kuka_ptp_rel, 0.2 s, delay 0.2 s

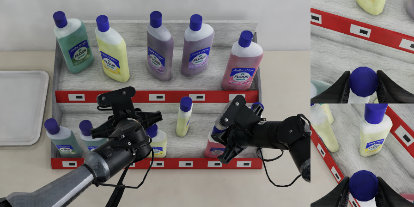R joints 3 89 -57 46 45 -79, 354 -169 179, 39 50 -78, 80 -60 2, 30. L joints -46 107 -81 40 54 -81, 392 68 182, 61 15 -78, 27 -96 2, 31. Camera 5 -6 967, 48 0 -88, -1 -100 0

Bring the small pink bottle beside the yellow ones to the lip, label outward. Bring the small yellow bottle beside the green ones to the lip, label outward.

R: PTP_REL {A1 -0.04, A2 0.13, A3 -0.32, A4 -0.26, A5 0.52, A6 0.30}
R: GRIP(48.4)
L: PTP_REL {A1 -0.11, A2 0.13, A3 -0.02, A4 0.21, A5 0.24, A6 -0.11}
L: GRIP(48.1)
